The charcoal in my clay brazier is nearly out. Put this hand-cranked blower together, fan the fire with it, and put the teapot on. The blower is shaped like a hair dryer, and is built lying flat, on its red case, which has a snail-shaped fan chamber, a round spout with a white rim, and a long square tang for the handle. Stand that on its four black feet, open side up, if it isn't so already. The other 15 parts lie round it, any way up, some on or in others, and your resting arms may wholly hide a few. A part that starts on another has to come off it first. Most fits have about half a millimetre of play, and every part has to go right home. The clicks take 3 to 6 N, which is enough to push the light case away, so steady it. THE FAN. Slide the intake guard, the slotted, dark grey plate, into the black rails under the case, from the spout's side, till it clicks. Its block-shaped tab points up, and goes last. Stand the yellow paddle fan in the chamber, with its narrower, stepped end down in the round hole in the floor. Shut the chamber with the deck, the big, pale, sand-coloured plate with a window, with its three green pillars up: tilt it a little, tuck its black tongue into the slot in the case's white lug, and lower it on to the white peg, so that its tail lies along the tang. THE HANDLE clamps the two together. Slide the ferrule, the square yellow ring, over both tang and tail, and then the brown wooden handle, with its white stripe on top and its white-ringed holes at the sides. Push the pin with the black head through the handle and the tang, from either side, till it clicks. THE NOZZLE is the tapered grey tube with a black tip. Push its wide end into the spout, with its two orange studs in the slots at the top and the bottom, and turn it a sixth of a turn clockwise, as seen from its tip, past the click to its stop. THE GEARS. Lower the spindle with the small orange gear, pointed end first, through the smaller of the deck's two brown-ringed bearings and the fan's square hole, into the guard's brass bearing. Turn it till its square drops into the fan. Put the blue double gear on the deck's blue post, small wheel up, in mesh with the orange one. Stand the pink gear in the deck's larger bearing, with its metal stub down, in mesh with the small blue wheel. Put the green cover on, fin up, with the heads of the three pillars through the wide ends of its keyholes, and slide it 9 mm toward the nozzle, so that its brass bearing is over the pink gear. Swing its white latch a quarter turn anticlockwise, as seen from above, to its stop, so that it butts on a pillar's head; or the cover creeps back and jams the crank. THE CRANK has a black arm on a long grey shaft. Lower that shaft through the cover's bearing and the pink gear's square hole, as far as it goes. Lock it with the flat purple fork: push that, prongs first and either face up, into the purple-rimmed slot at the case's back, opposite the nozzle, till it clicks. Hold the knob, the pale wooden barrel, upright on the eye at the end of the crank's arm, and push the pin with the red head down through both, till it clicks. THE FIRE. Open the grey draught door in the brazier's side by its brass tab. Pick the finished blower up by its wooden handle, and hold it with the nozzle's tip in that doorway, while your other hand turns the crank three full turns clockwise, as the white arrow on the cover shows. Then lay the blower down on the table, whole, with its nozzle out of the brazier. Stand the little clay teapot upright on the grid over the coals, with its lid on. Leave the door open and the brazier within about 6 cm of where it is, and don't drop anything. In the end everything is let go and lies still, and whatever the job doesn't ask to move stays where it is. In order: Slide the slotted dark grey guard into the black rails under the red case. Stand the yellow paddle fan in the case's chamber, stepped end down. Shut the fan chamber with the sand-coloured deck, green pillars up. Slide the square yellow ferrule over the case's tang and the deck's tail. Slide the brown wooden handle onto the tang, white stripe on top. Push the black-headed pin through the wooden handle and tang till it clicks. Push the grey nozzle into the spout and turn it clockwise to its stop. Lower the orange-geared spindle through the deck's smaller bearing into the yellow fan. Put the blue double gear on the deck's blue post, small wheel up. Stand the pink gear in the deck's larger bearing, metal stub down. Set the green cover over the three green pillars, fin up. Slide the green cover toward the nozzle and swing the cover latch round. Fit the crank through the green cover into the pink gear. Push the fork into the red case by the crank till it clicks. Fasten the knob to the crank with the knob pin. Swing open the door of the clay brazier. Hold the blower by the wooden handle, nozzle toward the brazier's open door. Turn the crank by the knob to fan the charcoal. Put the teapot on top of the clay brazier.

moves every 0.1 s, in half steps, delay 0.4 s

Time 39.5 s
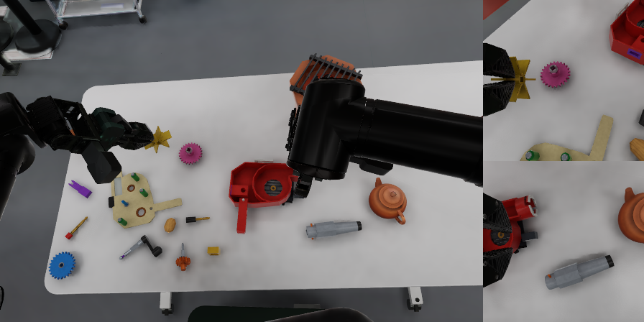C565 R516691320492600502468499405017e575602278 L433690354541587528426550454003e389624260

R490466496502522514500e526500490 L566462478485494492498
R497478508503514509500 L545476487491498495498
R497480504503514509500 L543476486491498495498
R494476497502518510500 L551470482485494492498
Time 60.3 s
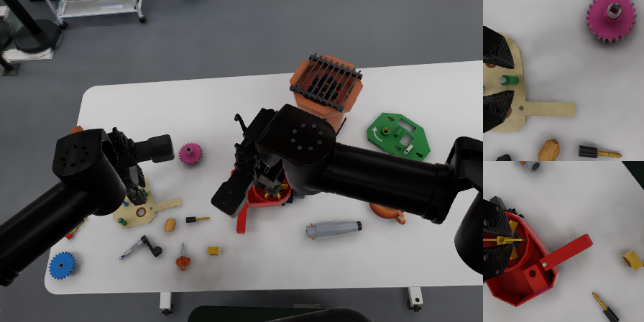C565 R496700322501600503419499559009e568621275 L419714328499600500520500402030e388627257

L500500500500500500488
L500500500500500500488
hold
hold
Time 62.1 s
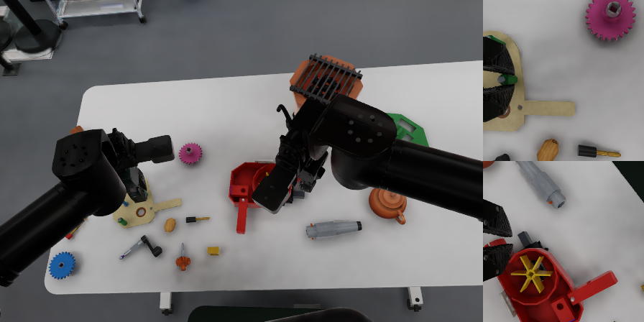C565 R516694321501600503419499559009e585617270 L420714328499600500520500402013e388627256

R529506496
R529506496
R533508497
R523506495
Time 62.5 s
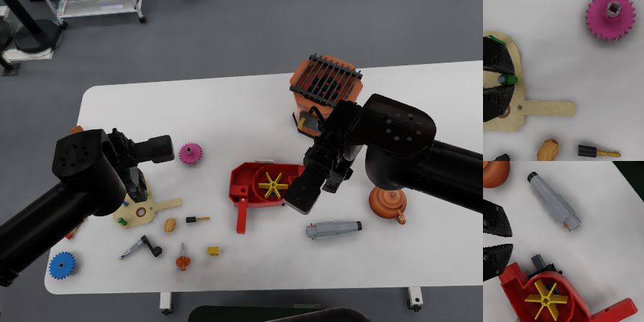C565 R529696320501600503420499559009e594615265 L420714328499600500520500402013e388627256

R519506495
R515506496
R515506496
R513506496
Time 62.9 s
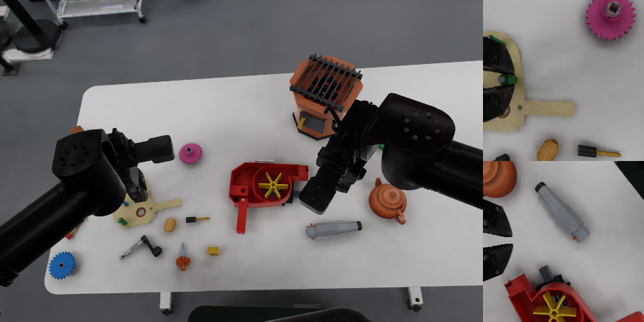C565 R534696320501600503419499559009e598614262 L420714328499600500520500402013e388627256

R515506496
R511506496
R507506497
R501504496
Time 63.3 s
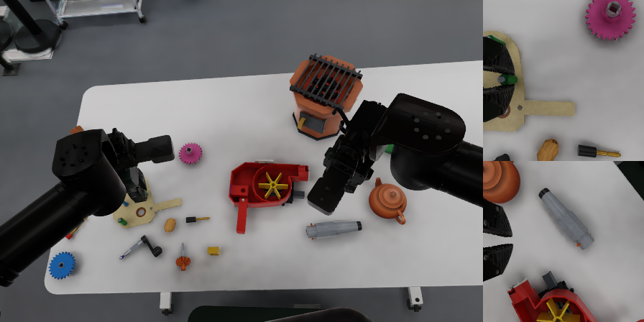C565 R537696320501600503419499559009e599613261 L420714328499600500520500402013e388627256

R499504496
R501504496
R501504496
hold
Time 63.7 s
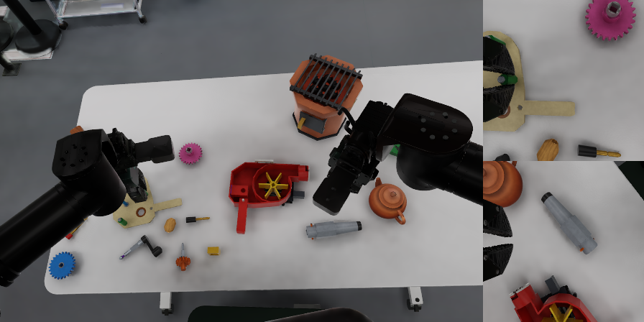C565 R539697320501600503419499559009e601613260 L420714328499600500520500402013e388627256

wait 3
L500468500
L500438500
L499406508
L501392506
L501430506
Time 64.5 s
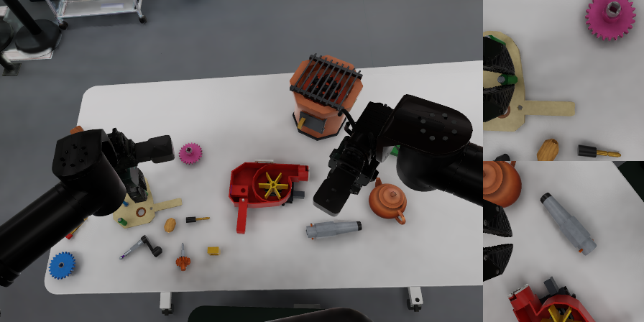C565 R539697319501600503419499559009e601613260 L420713327499600499520499402013e387626257

L501474506
hold
hold
hold
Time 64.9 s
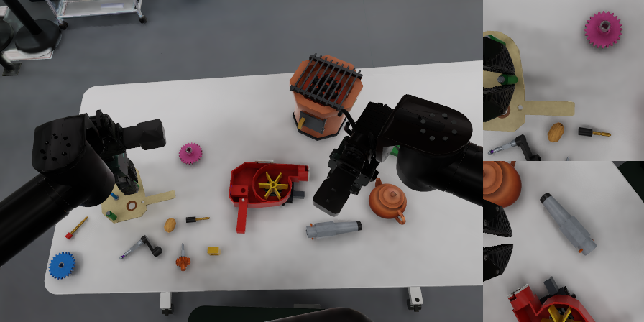C565 R539697319501600503419499559009e601613260 L420695328499600500520500402013e385621257

L504500501500502500490e502500502
L516500504498508498490e505500507
L533500509498516498490e510500512
L549500512499524496490e515500519
L565500512499532494490e519500521
L575498514497538493490e524498528
L587494513497544493490e529498533
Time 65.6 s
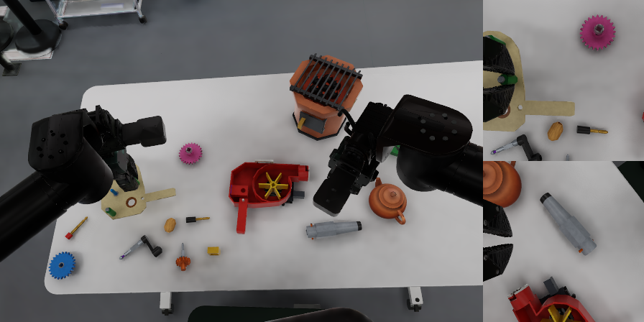C565 R539697319501600503419499559009e601613260 L423695329500600499514499401013e386620258

L595492511497548491490e533496535
L600490505499552492490e535492536
L601486501499556494490e539488538
L604482496499560494490e543486539
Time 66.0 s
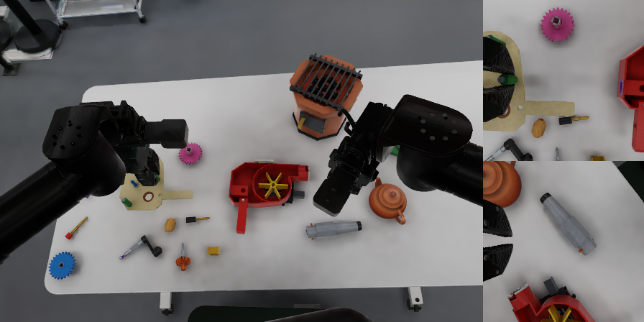C565 R539697319501600503419499559009e601613260 L438695331504600497487498401013e390619263

L601480491499562494490e545482539
L594478484501562494490e545480537
L588476481501560496490e545478535
L581474476500560498490e547476534
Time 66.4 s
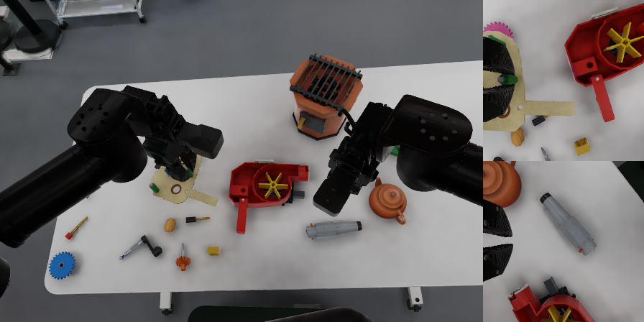C565 R539697319501600503419499559009e601613260 L456693331507600494454498411013e396618270

L571474473500560498490e546472531
L561474473502558498490e544470529
L550476475502554500490e543472525
L542476474502550500490e541472523
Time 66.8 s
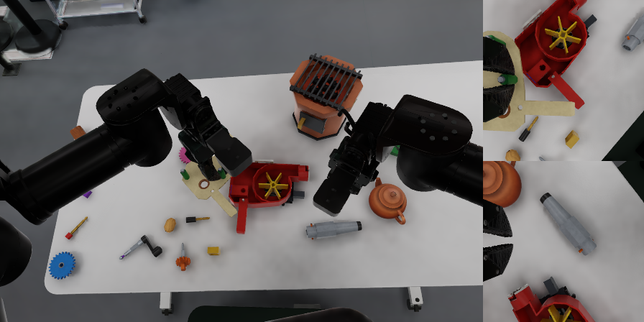C565 R539697319501600503419499559009e601613260 L477688326507599490417500445013e406613278

L534478477500544502490e538474518
L525480480500540502490e534476515
L519482483502534502490e528478512
L512486488502526502490e521482509
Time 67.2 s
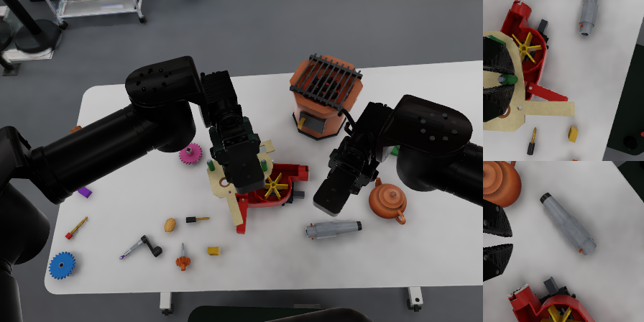C565 R539697319501600503419499559009e601613260 L488683320503599489402501482013e415608283

L509490491500520500490e517488507
L505494495500512500490e510492504
L502498498e504496501
L504498499
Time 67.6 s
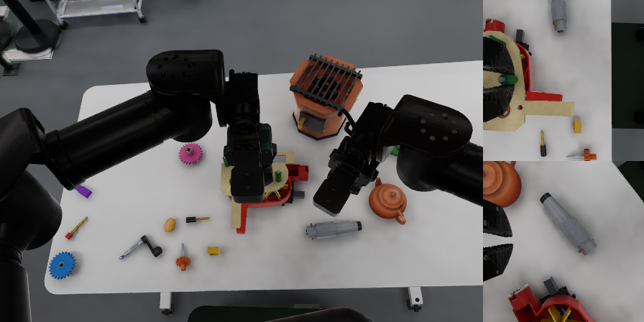C565 R539697319501600503419499559009e601613260 L492680316499599489400500507013e420604285

L504498499
hold
hold
hold
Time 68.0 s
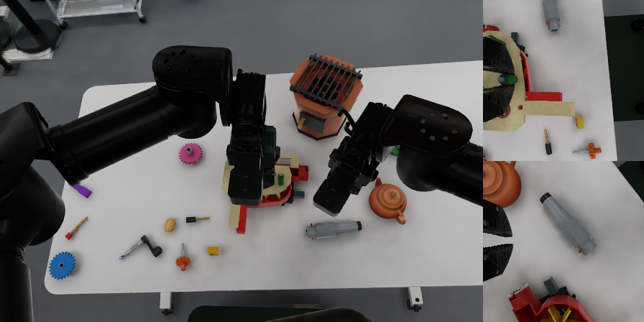C565 R539697319501600503419499559009e601613260 L492679315498599489401499512013e422603286

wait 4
L500530500
L500556500
L497566495
L499546496
L498536500
L500534502
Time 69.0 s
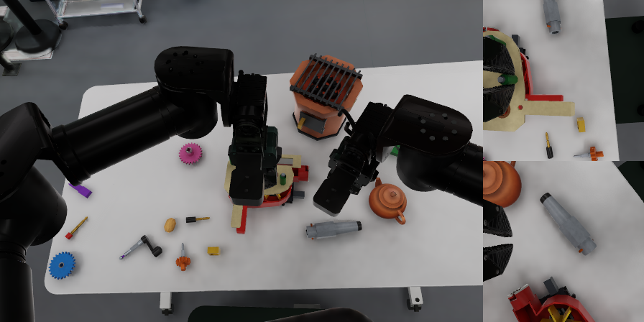C565 R539697319501600503419499559009e601613260 L493684316499599489401500512013e423604286

L498532502
L498524500
L498520502
L498518502
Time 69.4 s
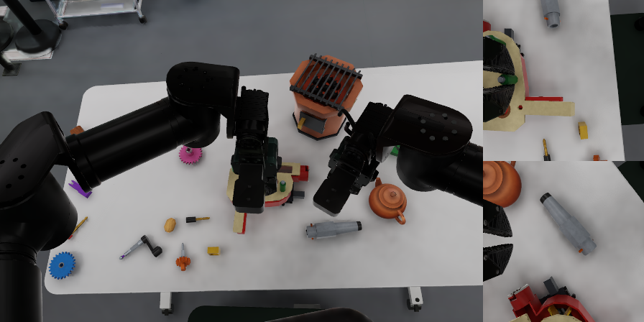C565 R539697319501600503419499559009e601613260 L493691316499599489401500512013e424608286

L498518502
L497518504
L500518502
L498514502
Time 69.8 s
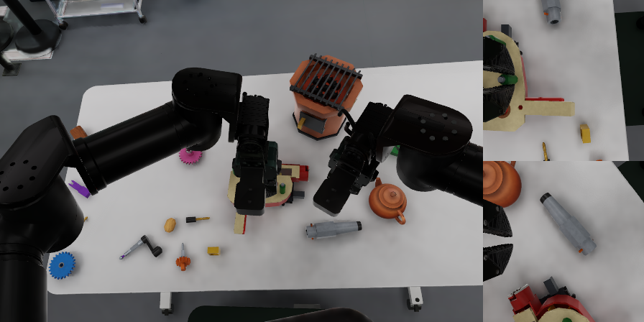C565 R539697319501600503419499559009e601613260 L493695316499599489401500512013e426610285

L498510500
L498506500
hold
hold
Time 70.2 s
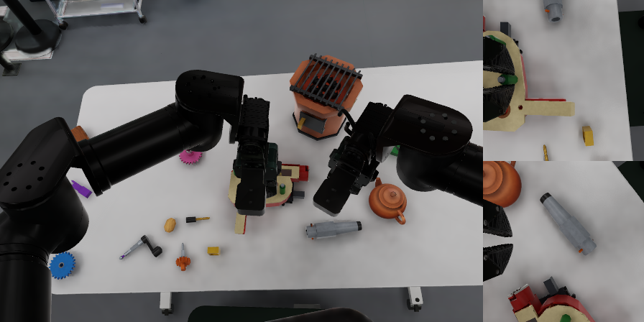C565 R539697319501600503419499559009e601613260 L493698317499599489401500512013e427611285

hold
hold
hold
hold
hold
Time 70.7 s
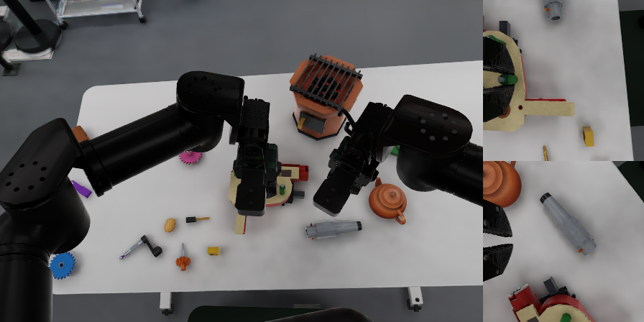C565 R539697319501600503419499559009e601613260 L493698317499599489401500512013e427611285

L500500502500498500490
L500502502
L499508504
L499512506
L499510506
L501506508
L500506512
L500504510
